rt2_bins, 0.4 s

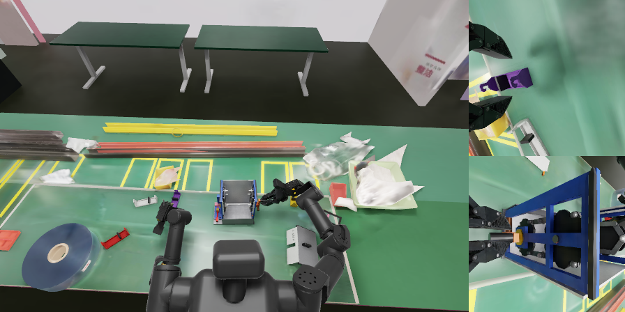R 538 -151 150, -4 71 -71, 100 6 0, 18. L 495 405 75, 48 15 -86, 20 94 27, 67. Camera -105 0 1324, 64 2 -77, 4 -100 1

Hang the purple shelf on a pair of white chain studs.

0 128 128 128 128 128 128 233 129 137 128 102 126 142 94
